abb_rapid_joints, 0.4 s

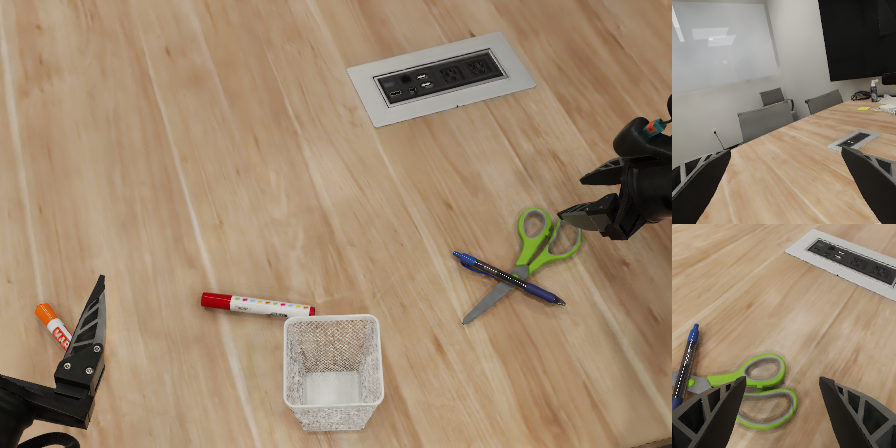R joints -69 -54 94 -67 -12 26 67, 518 -369 64, 52 41 -75, 62 -78 0, 54. L joints 112 -61 -104 -129 -21 15 -23, 441 193 297, 88 -47 -3, -46 -86 -21, 90. Camera 97 61 806, 53 -16 -83, -29 -96 0
T_ROB_R: MoveAbsJ [-69.0,-54.3,94.2,-67.3,-11.9,26.4,66.6], vmax, fine, tool0;
T_ROB_R: g_MoveTo 54.1;
T_ROB_L: MoveAbsJ [112.0,-60.8,-104.5,-129.5,-21.5,15.4,-22.6], vmax, fine, tool0;
T_ROB_L: g_MoveTo 90.0;

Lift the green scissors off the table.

T_ROB_R: MoveAbsJ [-63.4,-56.9,90.6,-57.5,-13.2,20.3,65.0], vmax, fine, tool0;
T_ROB_R: g_MoveTo 18.4;
